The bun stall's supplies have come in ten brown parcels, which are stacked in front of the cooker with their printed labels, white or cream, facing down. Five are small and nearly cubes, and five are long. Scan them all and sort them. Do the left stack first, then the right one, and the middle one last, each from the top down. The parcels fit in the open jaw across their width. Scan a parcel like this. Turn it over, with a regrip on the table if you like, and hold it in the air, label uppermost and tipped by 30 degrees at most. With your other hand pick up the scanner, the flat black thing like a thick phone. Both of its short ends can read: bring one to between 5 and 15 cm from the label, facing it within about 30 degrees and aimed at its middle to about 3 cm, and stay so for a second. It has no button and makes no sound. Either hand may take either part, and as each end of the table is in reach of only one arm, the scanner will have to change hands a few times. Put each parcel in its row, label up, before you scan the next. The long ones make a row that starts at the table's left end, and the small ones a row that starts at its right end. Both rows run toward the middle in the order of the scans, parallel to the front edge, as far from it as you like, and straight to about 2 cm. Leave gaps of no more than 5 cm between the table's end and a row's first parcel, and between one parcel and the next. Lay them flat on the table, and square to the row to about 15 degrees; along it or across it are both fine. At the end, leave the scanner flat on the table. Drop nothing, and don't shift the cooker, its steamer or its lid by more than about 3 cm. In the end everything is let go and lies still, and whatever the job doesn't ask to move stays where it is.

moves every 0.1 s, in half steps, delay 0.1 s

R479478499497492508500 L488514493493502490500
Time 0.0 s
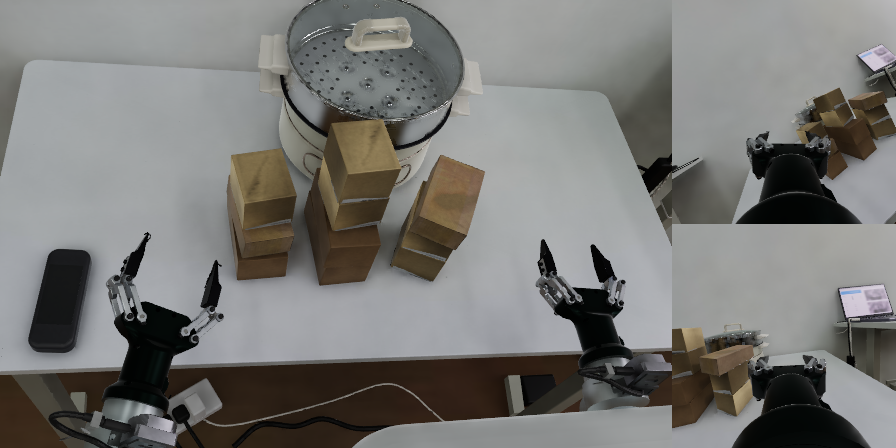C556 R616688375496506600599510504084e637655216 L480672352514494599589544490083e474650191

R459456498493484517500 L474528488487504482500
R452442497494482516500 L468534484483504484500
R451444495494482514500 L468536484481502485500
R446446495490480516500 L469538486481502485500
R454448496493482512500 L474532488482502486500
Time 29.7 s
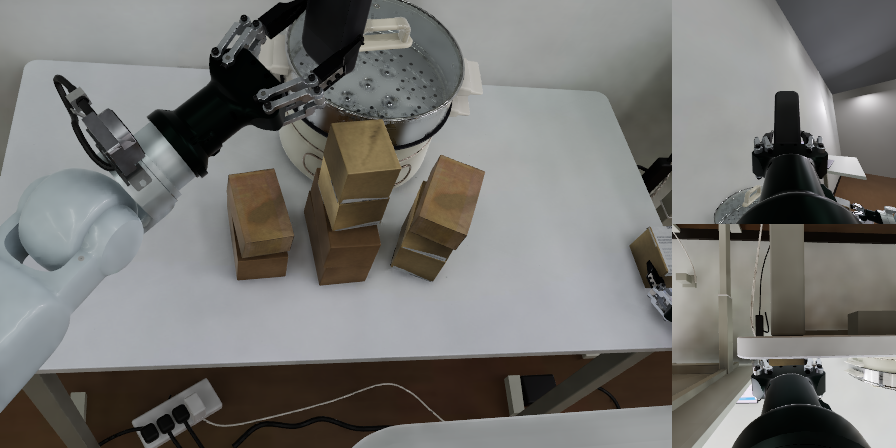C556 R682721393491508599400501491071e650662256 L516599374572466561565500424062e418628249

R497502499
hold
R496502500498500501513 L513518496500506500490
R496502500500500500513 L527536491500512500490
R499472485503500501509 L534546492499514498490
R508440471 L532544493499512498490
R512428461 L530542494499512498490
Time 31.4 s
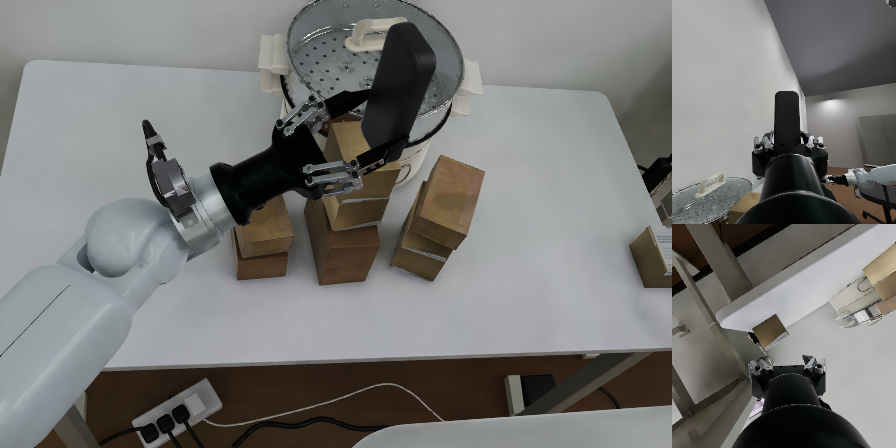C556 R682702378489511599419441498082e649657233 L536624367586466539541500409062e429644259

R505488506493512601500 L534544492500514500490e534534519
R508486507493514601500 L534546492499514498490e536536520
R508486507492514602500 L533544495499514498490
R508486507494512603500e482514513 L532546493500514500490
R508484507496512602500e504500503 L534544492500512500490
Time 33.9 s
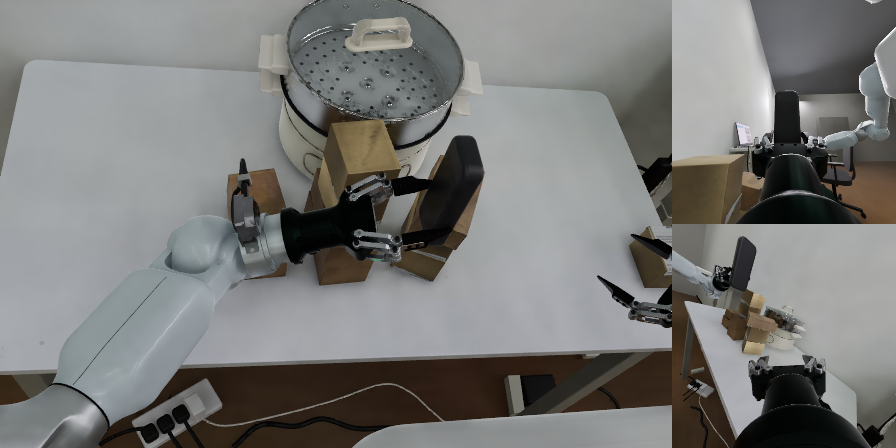C556 R631687371433521571560460569082e660648233 L558653360593466509510500400062e449658274

R438446497493476508500
R437444495495476507500
R437444495495474507500
R437446495493474508500
R438446497495476507500
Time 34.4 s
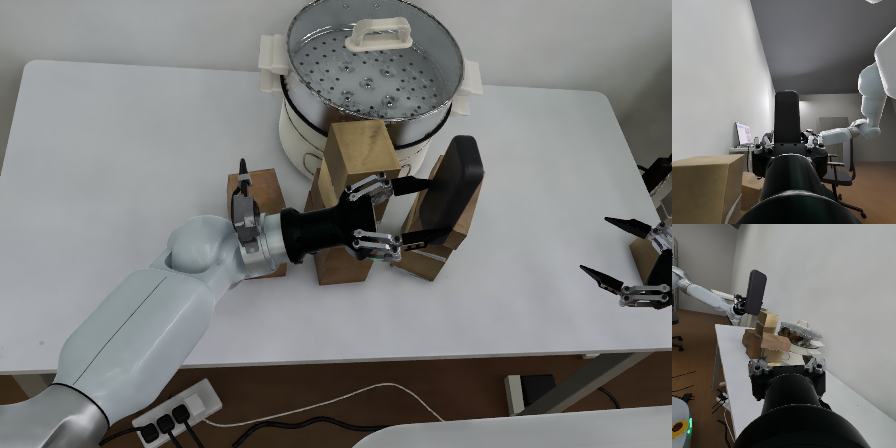C556 R616676368418520554548471583082e665645240 L558653360593466509510500400062e449659274

R437444495495476507500
R437444495495476507500
R437444495495476509500
R437444495494476510500
R437446495493476508500
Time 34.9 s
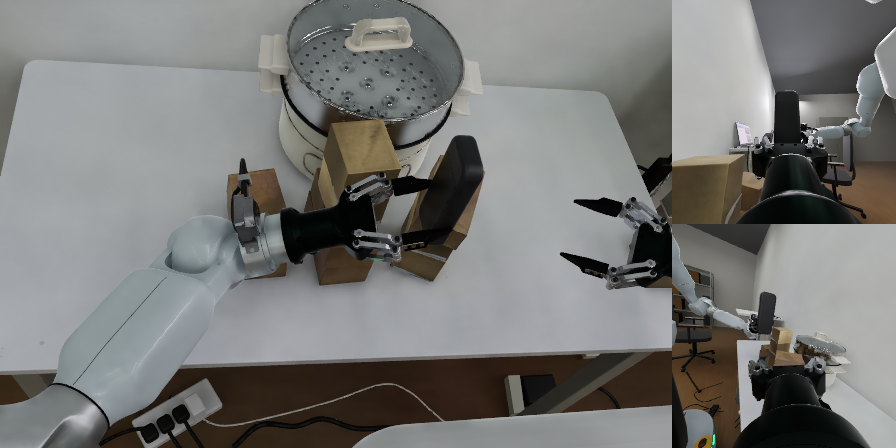C556 R601665366408516536533482593082e669643250 L558653360593466509510500400062e449659274

R439444494495476509500
R439442494495476509500e515484559
R439444494495476509500e514480562
R443446492495476507500
R442446495495476507500
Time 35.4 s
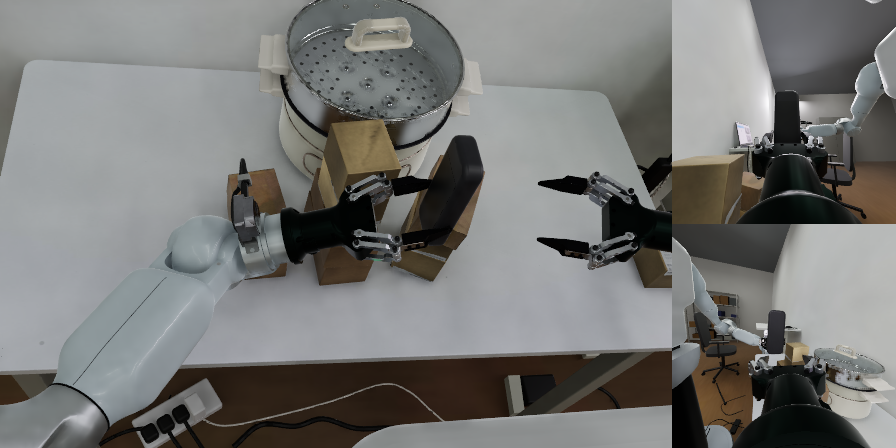C556 R587655364402510517516490598082e671642262 L558653360593466509510500400062e449659274

R445448496495478509500
R463460498499486507500e503488543
R470466499499488507500e509482536
R474472497497488504500
R474470497497488504500
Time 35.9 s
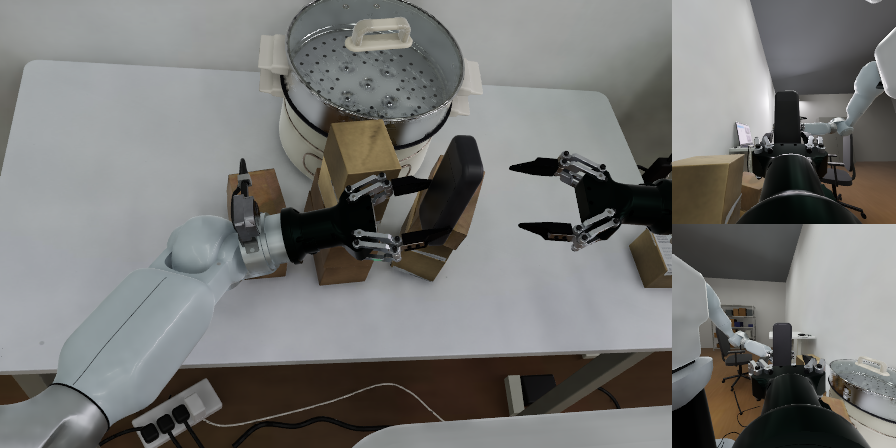C556 R575646362400504501501497600082e670642274 L558653360593466509510500400062e449659274

R478472495499490503500
R481478498499492503500e507484523
R485480496500494504500e510478522
R490484498501494502500
R493484499
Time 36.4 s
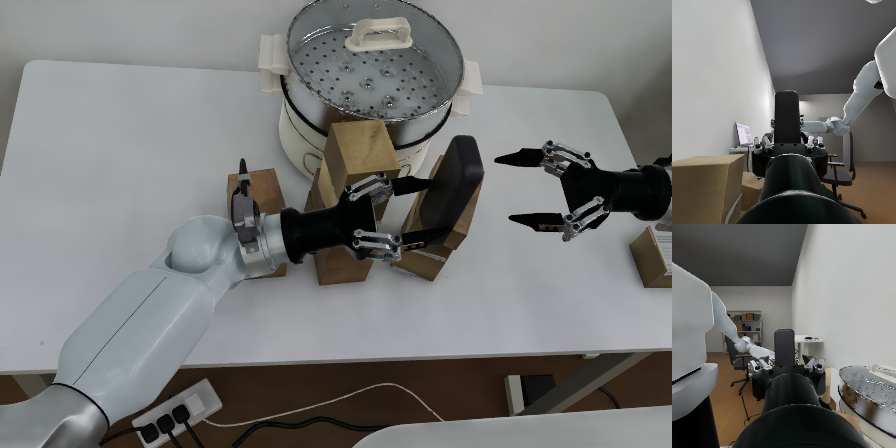C556 R569642362400501494494500600082e669640280 L558653360593466509510500400062e449659274

R490482498501494502500
R487484495499494503500e506484517
R492488497e508484512
R502494499
R504492500
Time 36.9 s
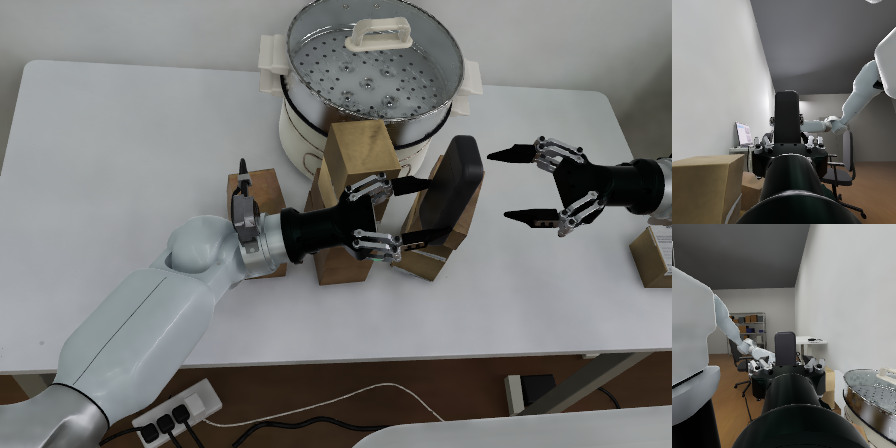C556 R567641361400499491491501600082e670639283 L558653360593466509510500400062e449659274

R502492499
R502492499
R502492499
R501494497
R501496497
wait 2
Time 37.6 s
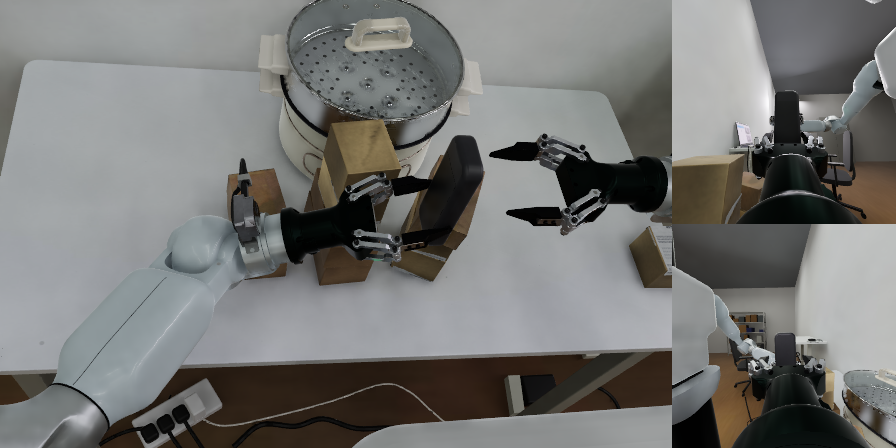C556 R567640361400500491491500600082e670638283 L558653360593466509510500400062e449659274

hold
R476498496
R457498494
R451500490
R462500494
R470500497e498496510
R472500498e501494511
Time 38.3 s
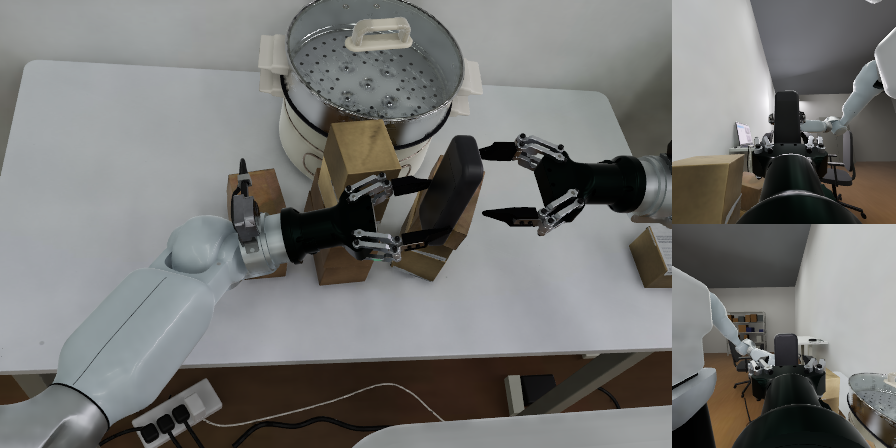C556 R559640360400500491491500600082e668640284 L558653360593466509510500400062e449659274

R479500497
R484500499
R484500499
R481500498
R481500498
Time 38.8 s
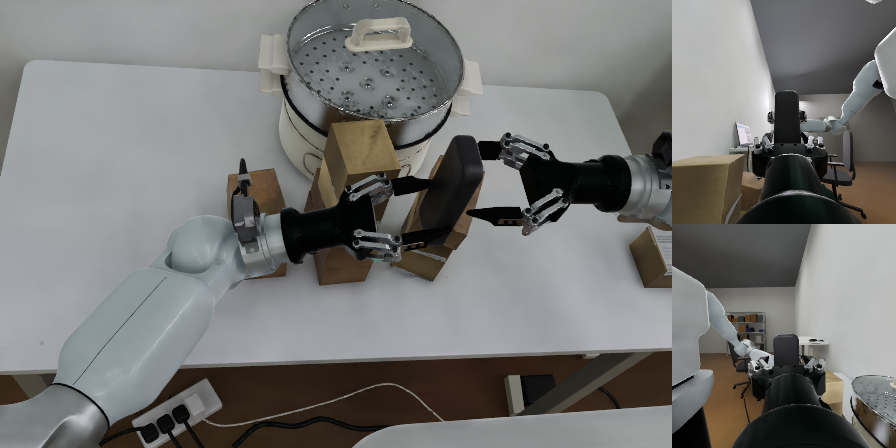C556 R555640360400500491491500600082e668640285 L558653360593466509510500400062e449659274

R484502499
R491500500500500500460e503494505
R496500500500500500460e504492505
R498500501500500500460
R499502498500500500460
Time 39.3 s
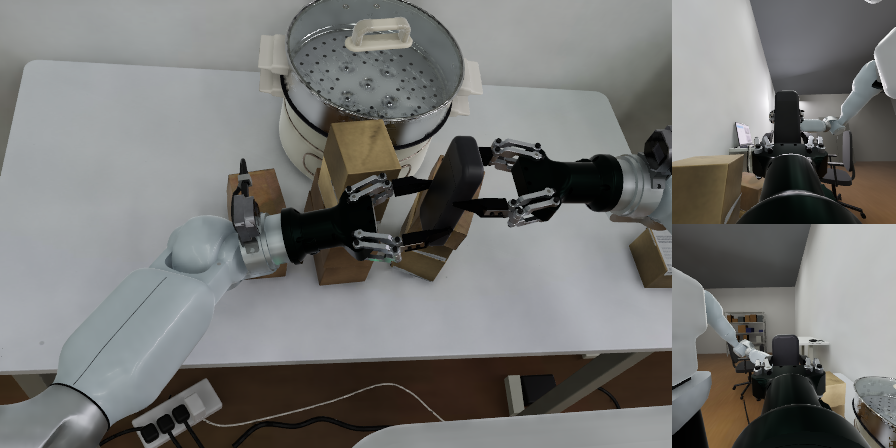C556 R553639360400500491491500600062e668639286 L558653360593466509510500400062e449659274

R499502498500500500460
R499502498500500500460
hold
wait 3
L501500502500500500522
L501500502500500500522
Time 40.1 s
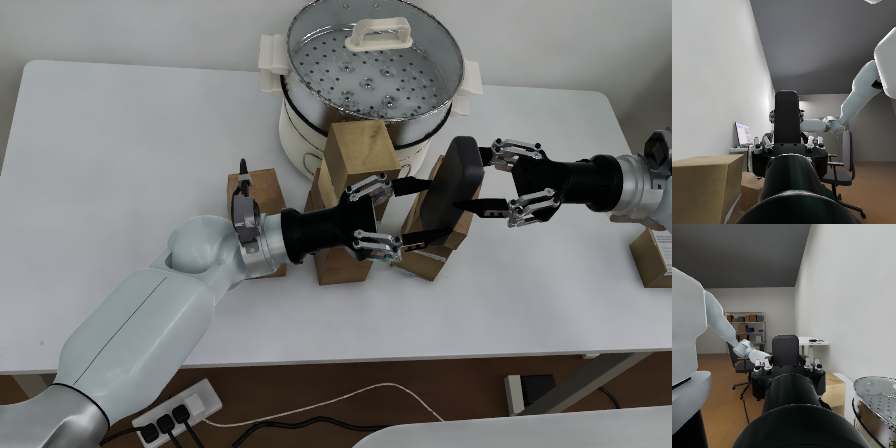C556 R553640360400500491491500600062e668639286 L558653360593466509510500400063e449659274

L501500502500500500519
R502494504 L501504497501502502505
R502494504 L501504497
R502494504
R501496502
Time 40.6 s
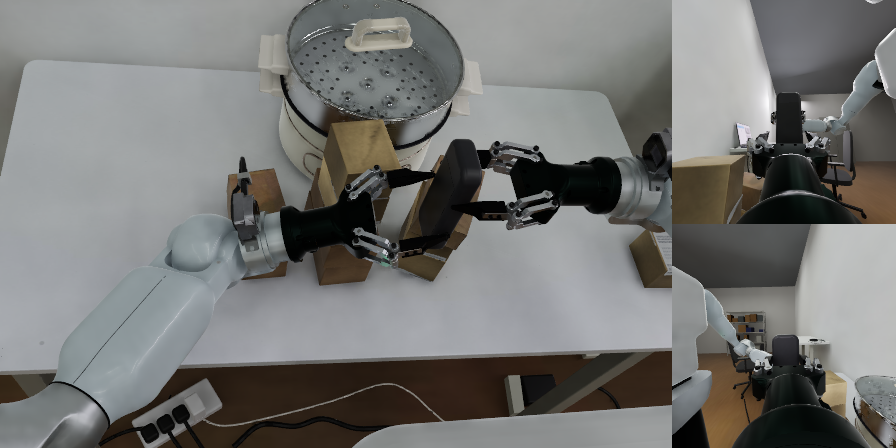C556 R553640359400500491491500600062e668639286 L558652361593466509510500400083e449658274

L473512495498498501500
L446522493495496504500
L447522497495496504500
L462514499493492508500
L464518500486488511500
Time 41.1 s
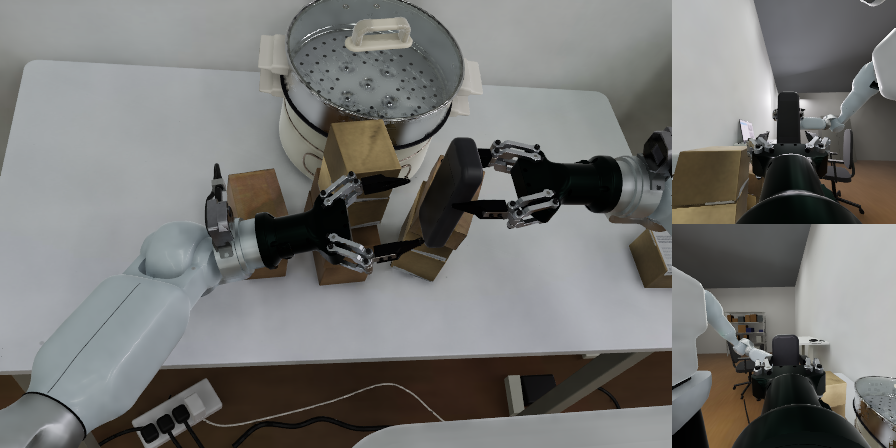C556 R553640360400500491491500600062e668639286 L550656360594468513512497401083e444656270

L466518499480484519500
L479512499476480520500
L486504494476480520500
L489506492476480520500
L488504493477480522500
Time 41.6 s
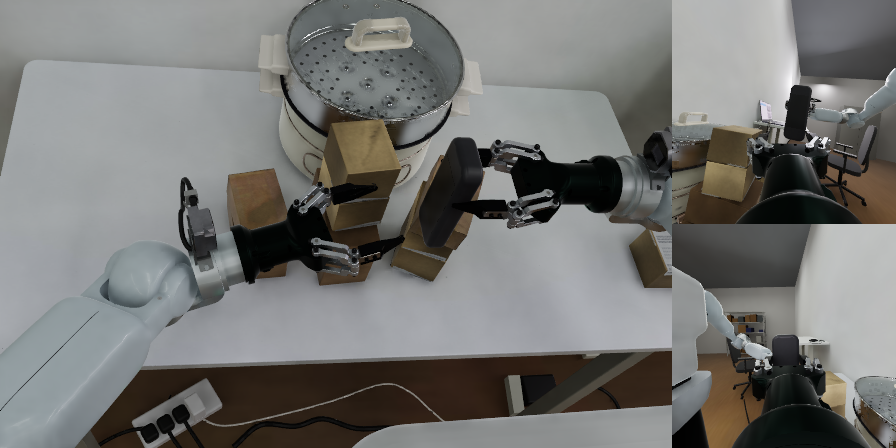C556 R553640360400500491491500600062e668639286 L543661362593490534532481407083e432648259

L488504493477482522500
L488502494478482519500e473466467
L487506495478480519500e479472470
L485510496479478521500
L481512498480478523500
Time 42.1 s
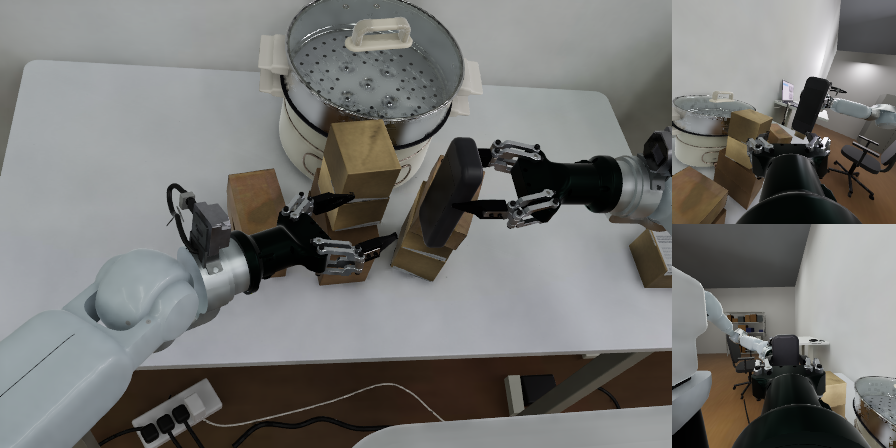C556 R553640360400500491491500600062e668639286 L539664363586514550552471419083e424639251

L481516498482478522500
L479520502484478521500
L477526502485478520500
L474528506486476522500
L474534506487474524500
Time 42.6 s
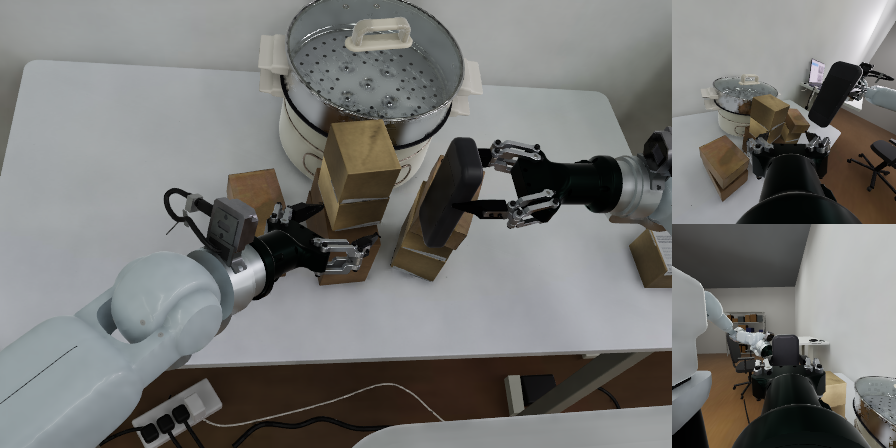C556 R553640360400500491491500600062e668639286 L531672365564543563576473441083e423636250

L475534508489474523500
L475538508491474522500e513518527
L473542509493476521500e512514534
L472544507495476522500
L473544509499476521500
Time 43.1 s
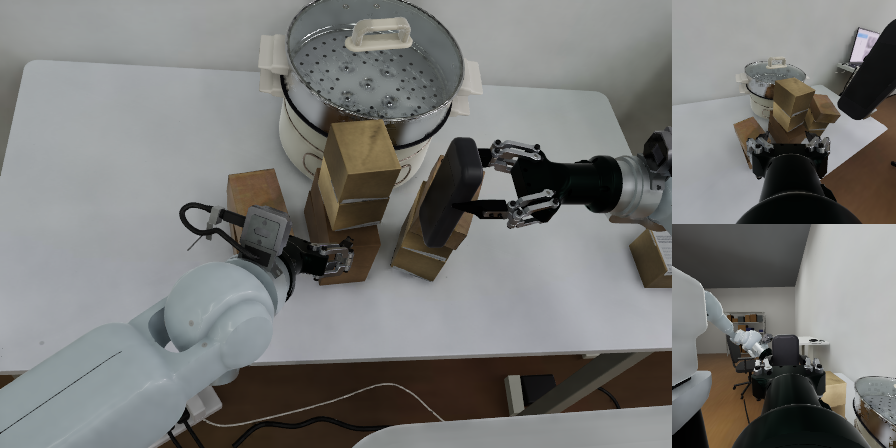C556 R553640360400500491491500600062e668639286 L522683368535560571593488464083e427642254

L477544507503476516500e522524518
L475546503504476513500e518518518
L479542503510478511500
L482540504515478508500
L484546494517478507500
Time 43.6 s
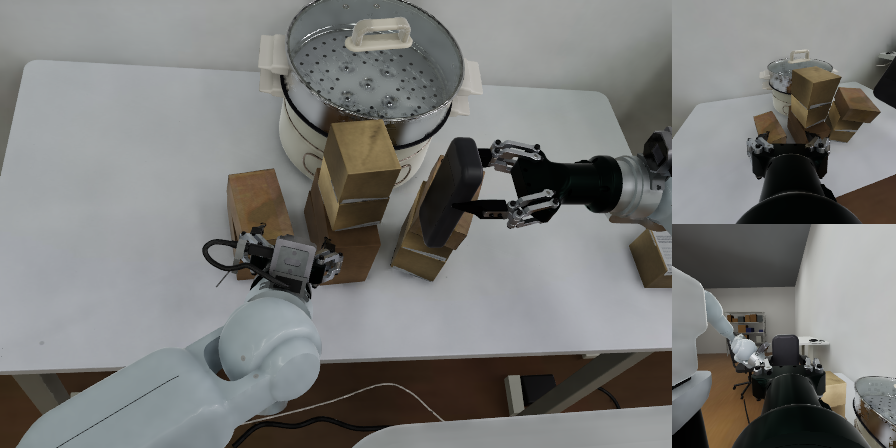C556 R553640360400500491491500600062e668639286 L515691371512559580599501484083e433649257

L486544494521478506500
L489542492526480503500
L488540494528482502500
L489544492528482502500
L488540493531482500500
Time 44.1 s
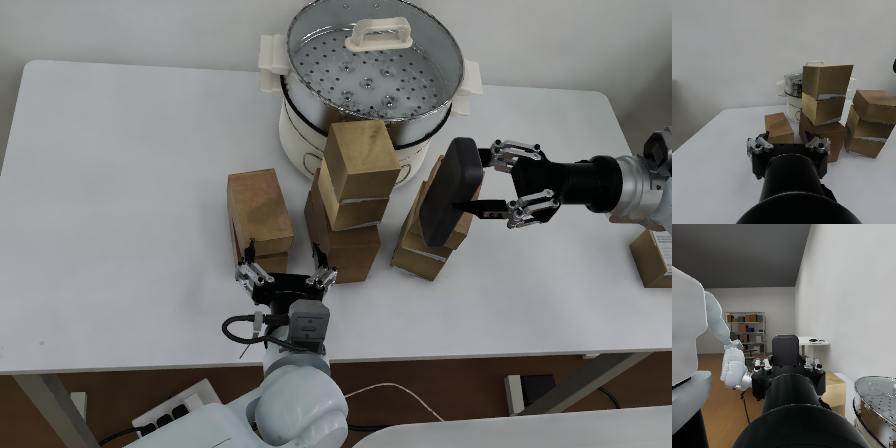C556 R553640360400500491491500600062e668639286 L511698371492535593600505506083e443658252

L494534492516490501500
L490532494512492503500
L489514501521488501500
L492530493518488500500
L496520495509494500500
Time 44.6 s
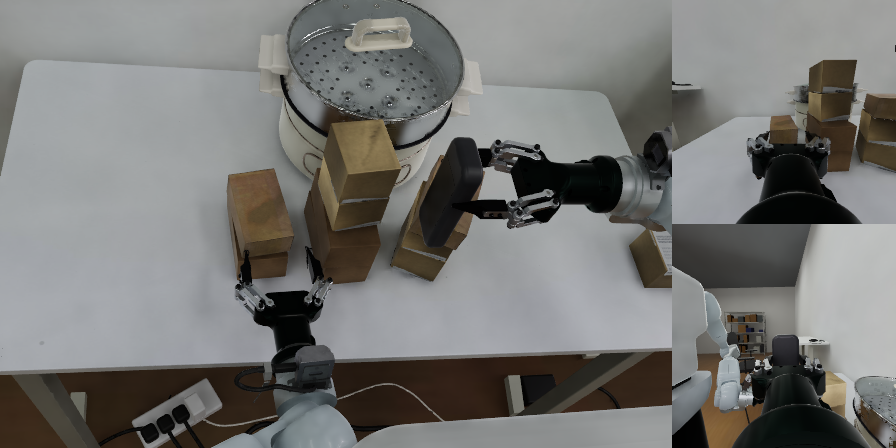C556 R553640360400500491491500600062e668639286 L509703371482515597598503518083e452665250

L494518496508494503500
L493512499516492501500
L494522496518490500500e549524487
L491524495514490502500e549522483
L491520495504494500500
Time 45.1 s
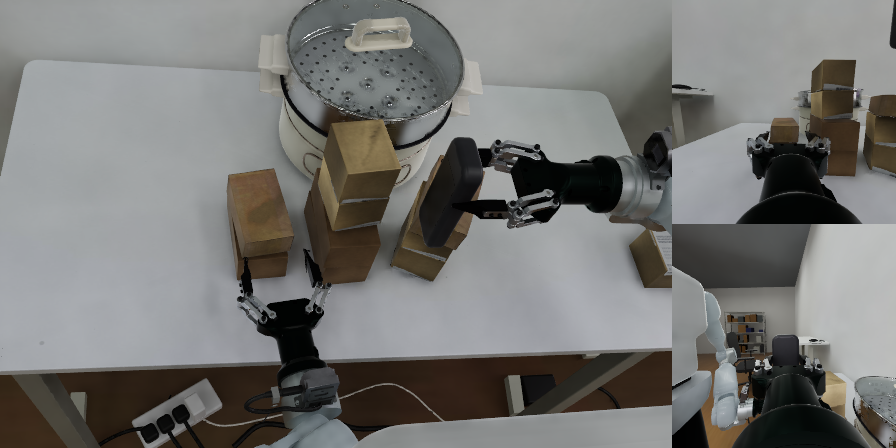C556 R553640360400500491491500600062e668639286 L509706371476501597597500524083e460669249

L490510498
L496502500
hold
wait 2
L488502521
L480502541
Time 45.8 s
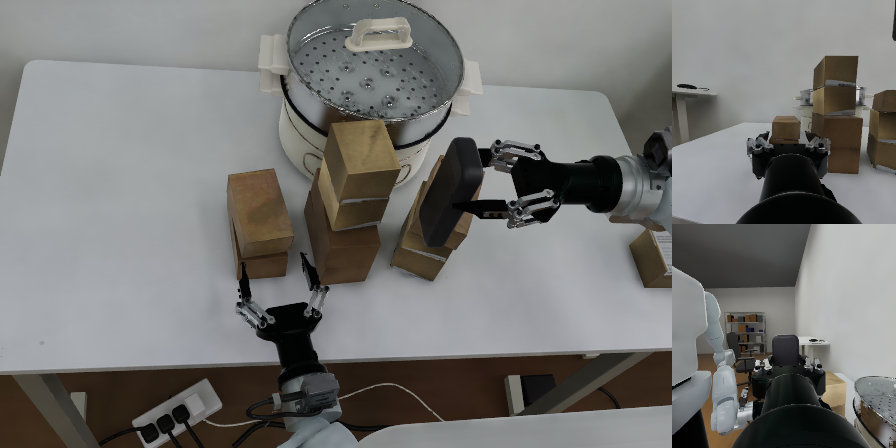C556 R553640360400500491491500600062e668639286 L508708371474500597597500526083e463670248

L482496536
L488496530e512504507
L492500530e515506508
L488500530
L494500519
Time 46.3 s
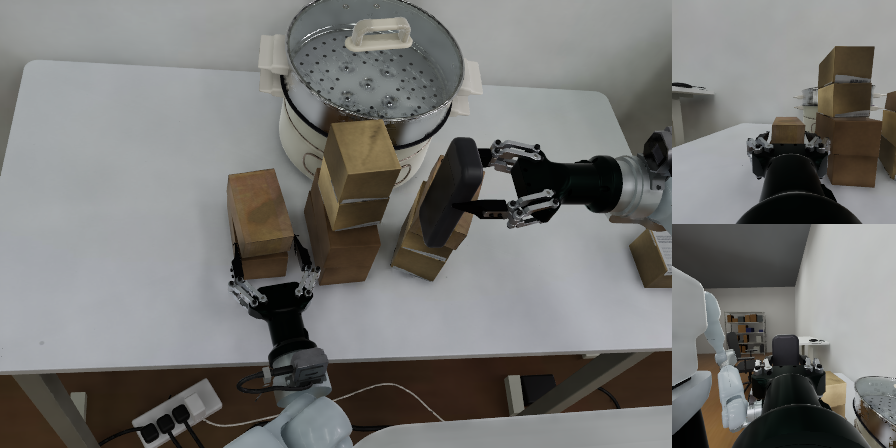C556 R553640360400500491491500600062e668639286 L504708379474500597597500526083e464670251

L497498517
L500500518
L496496520
L495498518
L497498517
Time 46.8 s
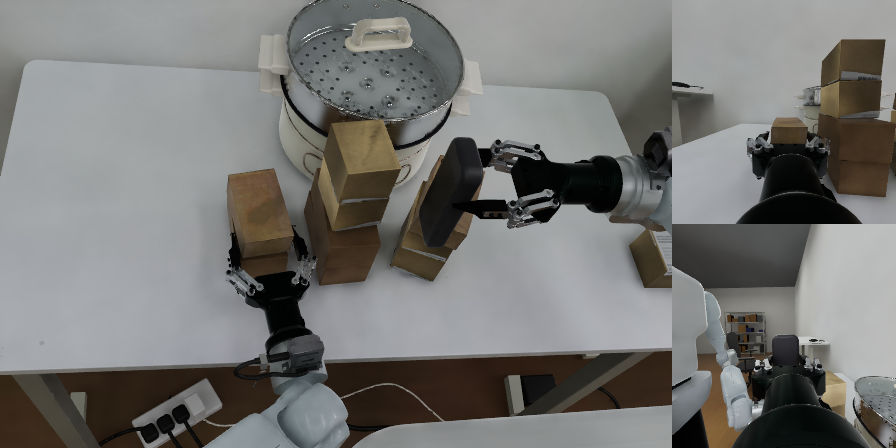C556 R553640360400500491491500600062e668639286 L503708383474500597597500526083e465670254

L497498517
L498498514
L500498509
L502498504
hold
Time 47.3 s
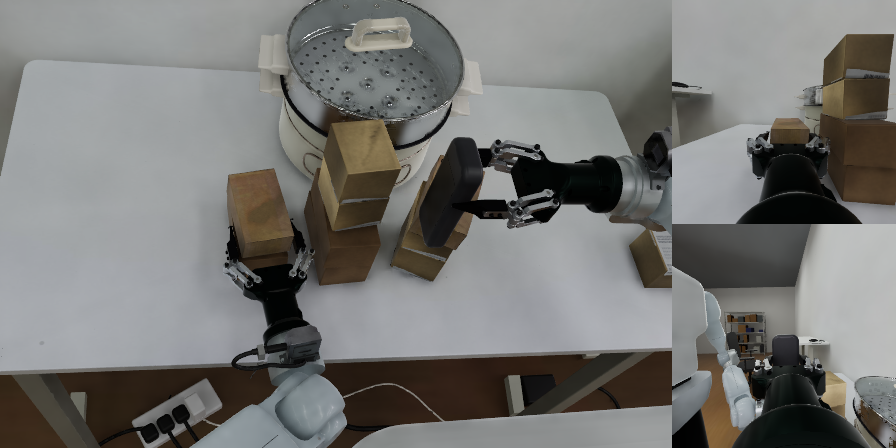C556 R553640360400500491491500600062e668639286 L502708386474500597597500526083e465670255

hold
R476484510500504500490 L501498502500498500460
R452468516500510500490 L501500502500498500460
R437456513503510501490 L498500501500498500460
R455468504 L498500501501500502460
R454468507501506502490 L502488490500500500460
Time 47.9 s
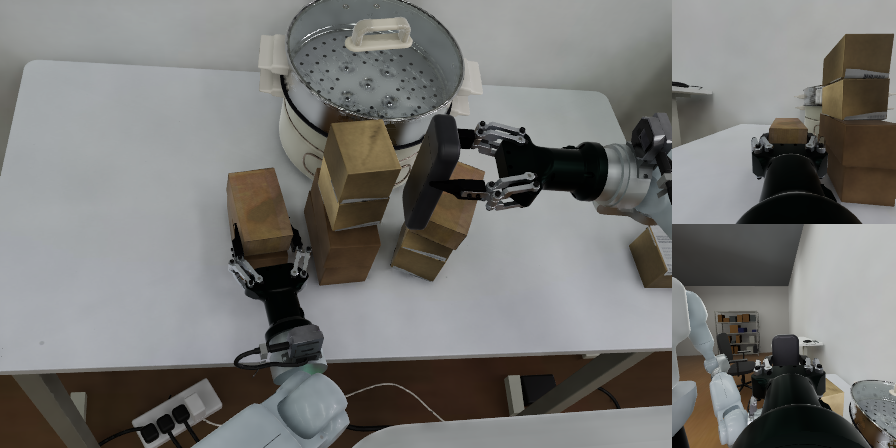C556 R545634363400500497497500600062e666641288 L503708386473500596596500527070e465671255

R446466517501510502490 L505478478500500500460
R435456512502510504490 L510472471
R454466507501506502490 L509484478
R440456509501508502490 L509468473499508507490
R417444525501516502490e441538535 L507450463496516515490
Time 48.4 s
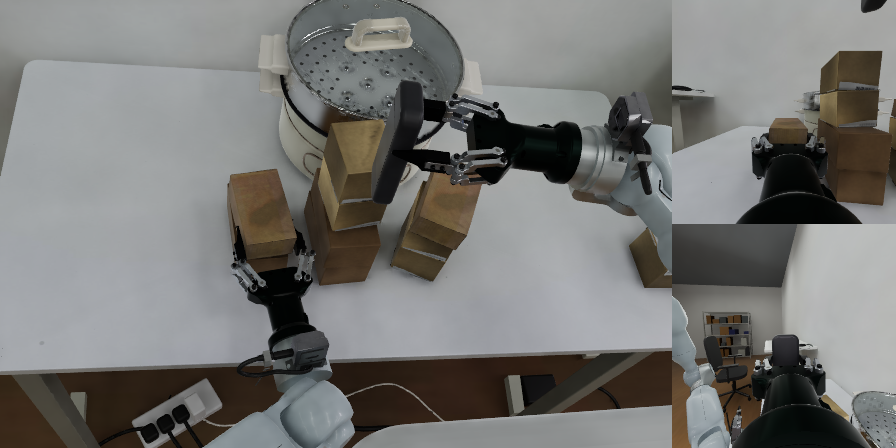C556 R533627367400500506506501600062e661644292 L504703382474500597597501526070e462669252

R418446513504510503490e438542532 L506434466495524518490
R435458507504506505490 L508426476494528521490
R463480507502504504490 L505448487497518512490
R463484502502504504490 L506446486497518512490
R457486512501508502490 L507438483494524521490
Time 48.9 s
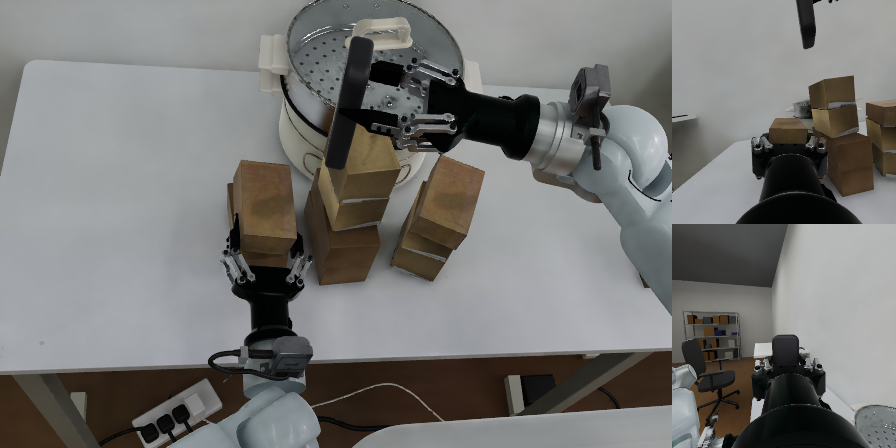C556 R519619372401500516516500599062e651650298 L504689376492502600598518508070e444659247

R464486504 L499446489498518514490e448456485
R473492500501502502490 L506448488497518512490e457458485
R479500503 L504452485494520516490
R479500502 L497444488498518514490
R476502505500504500490 L502466495503512552490
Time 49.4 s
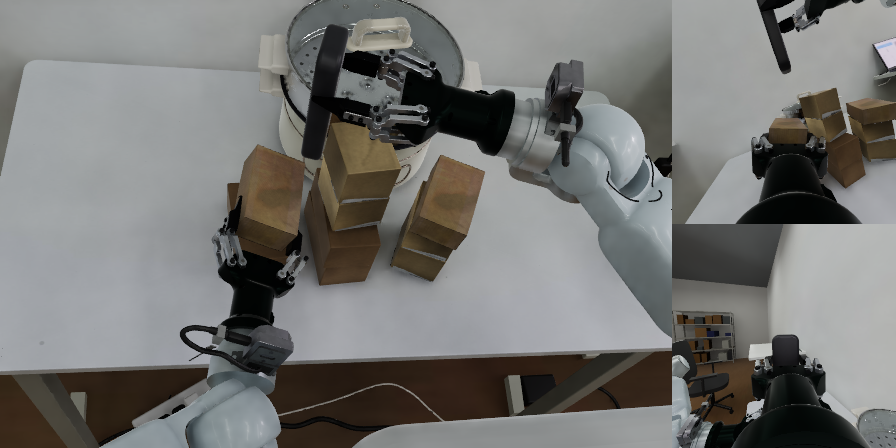C556 R512618373402499519519500598062e646652300 L505677373509507599594532489070e431647245

R473504509500506500490 L502486499511508592490
R479500499 L504496498508504558490
R482500500 L502502499504504549490
R482502504501504502490 L502502499507506565490
R480504505 L502496499508506563490e493490512
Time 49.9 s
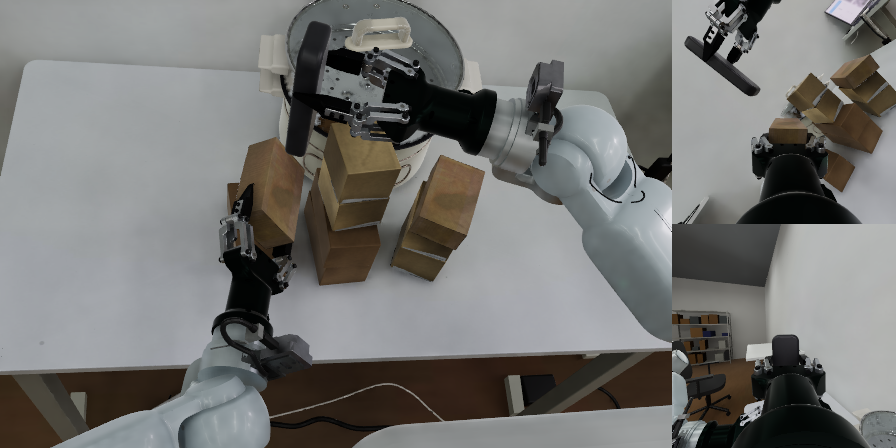C556 R508619375403500522522500597062e643654302 L505674372511507599559580488070e426641249

R486502498e496498506 L502500499503502534490e500498500
R487500502e497496508 L497500499502502532490
R487502506502502499490 L502500499506504548490
R486502507 L502498499507504556490
R484500503500502500490 L502500499507504550490e542550413
